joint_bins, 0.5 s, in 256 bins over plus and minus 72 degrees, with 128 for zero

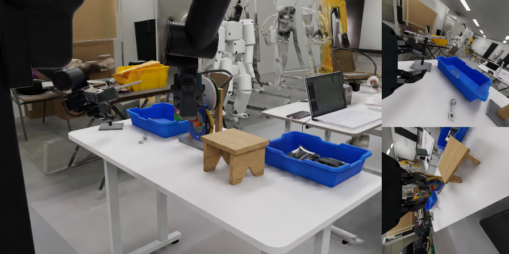R joints -96 -74 146 -125 118 4 14, 348 -165 242, 50 58 -64, -75 66 0, 40. L joints -6 50 -59 -97 31 34 65, 378 382 110, 78 47 -42, -12 -54 -83, 44. Camera -436 -1059 540, 64 71 -30, 75 -67 -1

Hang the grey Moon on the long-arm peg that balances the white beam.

128 128 128 128 128 128 128 98 111 130 109 120 115 159 107 107
